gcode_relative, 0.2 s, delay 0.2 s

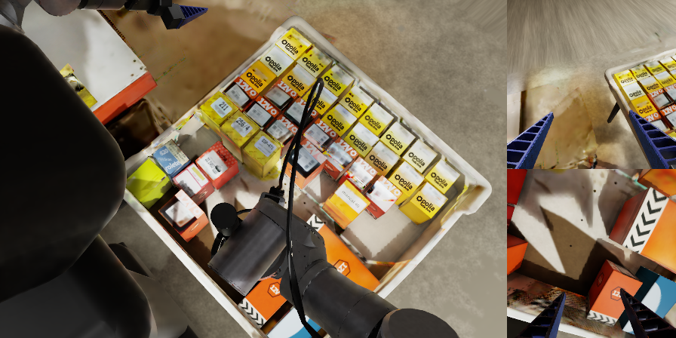R 217 -127 108, 8 4 -100, 52 -85 1, 72. L 443 321 245, 80 -21 -56, -26 -97 -1, 103. Camera 147 -193 1104, 17 20 -96, 75 -66 0

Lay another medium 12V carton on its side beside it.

T1 G91 G1 X-9.2 Y26.7 Z5.0 A6.4 B-5.9 C13.1 S73.7
